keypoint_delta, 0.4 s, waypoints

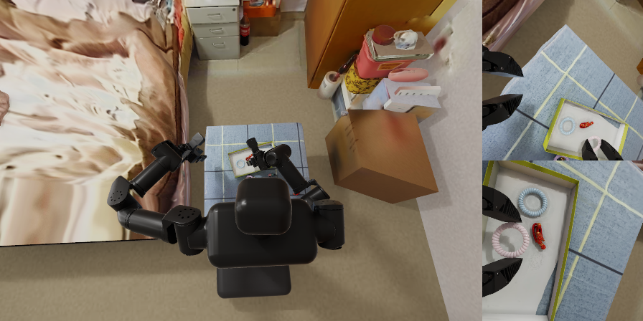R 68 1384 466, -16 94 31, 89 0 46, 54. L -222 1286 465, 34 90 28, 63 1 -78, 27. Camera 1440, -1 95 32, 100 1 0

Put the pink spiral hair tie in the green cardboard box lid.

R503523501514502506492500495 L500500500503500497497500504
